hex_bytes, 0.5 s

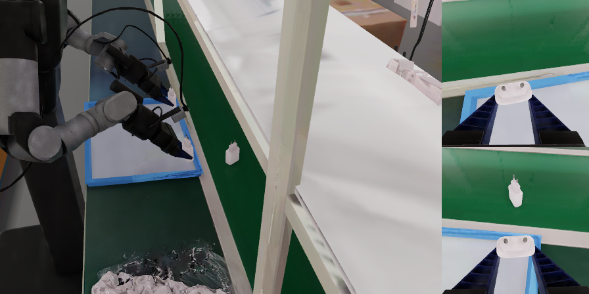R -97 779 1068, 70 67 26, 36 -1 -93, 49. L -180 778 1401, 74 67 8, 10 1 -100, 49. Camera 843, 1 58 82, 100 -1 0

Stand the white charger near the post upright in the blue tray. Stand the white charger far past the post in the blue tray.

74F6DB7728537F97D1A237207D77627D97F7822A00
